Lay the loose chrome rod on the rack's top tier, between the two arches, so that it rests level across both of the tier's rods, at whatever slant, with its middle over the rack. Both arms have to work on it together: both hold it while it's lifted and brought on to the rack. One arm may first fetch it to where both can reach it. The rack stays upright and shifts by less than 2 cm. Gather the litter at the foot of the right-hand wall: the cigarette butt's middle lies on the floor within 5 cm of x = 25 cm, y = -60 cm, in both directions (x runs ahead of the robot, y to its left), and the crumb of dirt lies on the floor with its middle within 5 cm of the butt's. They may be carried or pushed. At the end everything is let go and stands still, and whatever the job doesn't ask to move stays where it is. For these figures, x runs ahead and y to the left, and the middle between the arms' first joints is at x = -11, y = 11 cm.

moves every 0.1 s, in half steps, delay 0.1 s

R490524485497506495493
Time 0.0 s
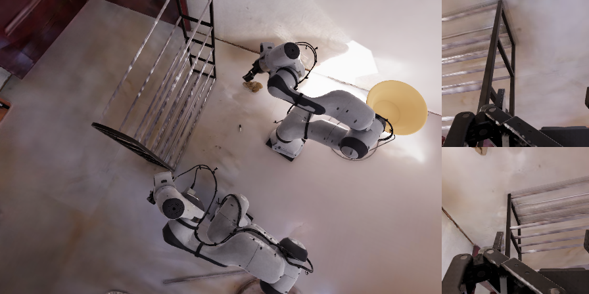C575 R532765428461588528443501418088e644723328 L426764281460587530444503418088e556725203

R479548473493510490493
R465578456489516484488
R461588452486520483494
R463602440482522481488
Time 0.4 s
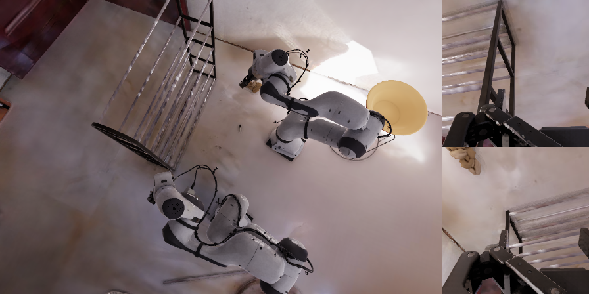C575 R527777421471592525436501423076e639718329 L426764281460587530444503418088e556725203

R468606437482524481493
R479610434480524482487
R485612433479524483491
R496612432477524484487
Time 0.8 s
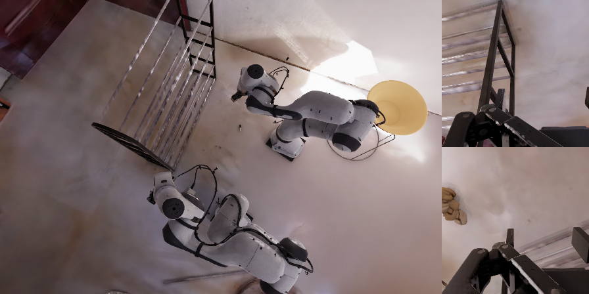C575 R523800407489598514424501435063e628709335 L426764281460587530444503418088e556725203

R502610433477524484493
R510602437479522488488
R514596439480520489493
R518584446483518493489
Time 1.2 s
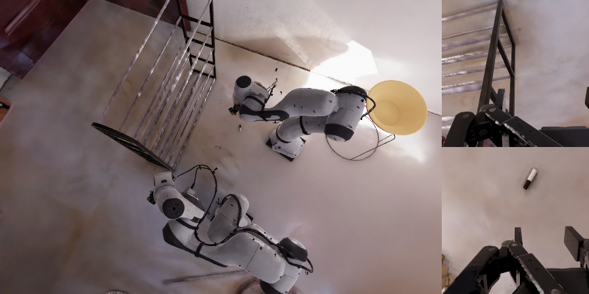C575 R525823393502600498414501449049e616701343 L426764281460587530444503418088e556725203

R519576450483516493493
R514570468489512495495
R508568480493506497500
R501558492
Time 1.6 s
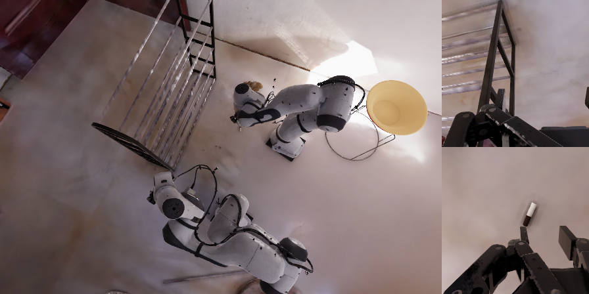C575 R529839385506599488409501458040e605697352 L426764281460587530444503418088e556725203

R501548494
R498538497498502501500
R499538496
R497522500
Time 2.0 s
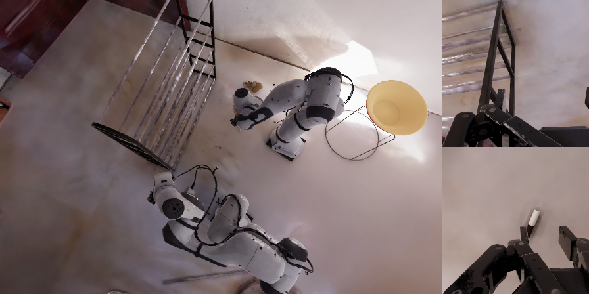C575 R529849383506599486409500460040e595696359 L426764281460587530444503418088e556725203

R497506500
R497496500
hold
hold
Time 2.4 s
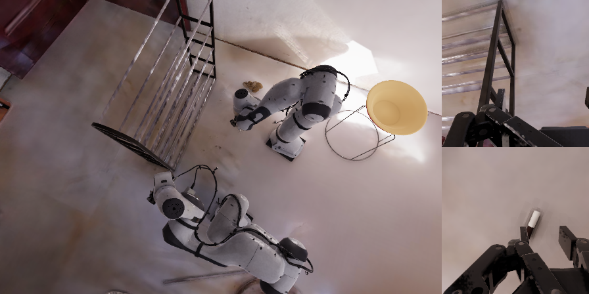C575 R529850384506599486408500460040e591696361 L426764281460587530444503418088e556725203

hold
R501514502500514500500
R504528502500528500500
R503540505500528500500
R503538505501526502500
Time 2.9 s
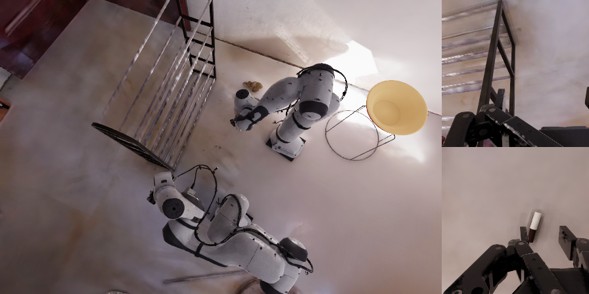C575 R530854384504599485404500472040e588696363 L426764281460587530444503418088e556725203

R501530504501520502500
R501528502502512499500
R500526500502506499500
R497524502500504500500
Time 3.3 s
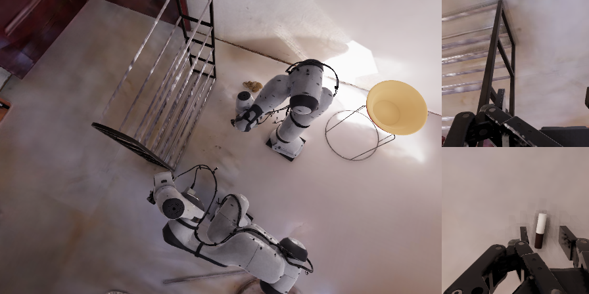C575 R530860384503599485401500484040e580697369 L426764281460587530444503418088e556725203

R498518501
R497514500
R498510501
R498510501
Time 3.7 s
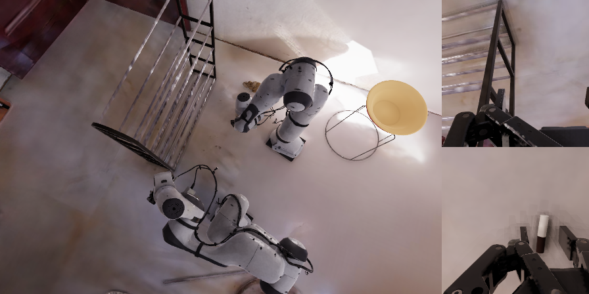C575 R530864384502599485401500486040e575699372 L426764281460587530444503418088e556725203

R496506501501500502460
R497502500501500502460
R499500498500500500463
R500500500500500500472
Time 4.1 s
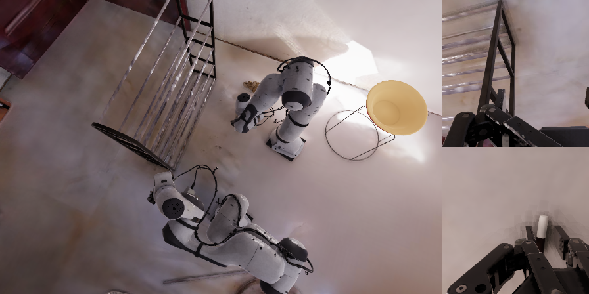C575 R530864384502599485401500486023e573699373 L426764281460587530444503418088e556725203

R501500502500500500481
R500500503500500500491
R500500503500500500491
R500500503500500500491
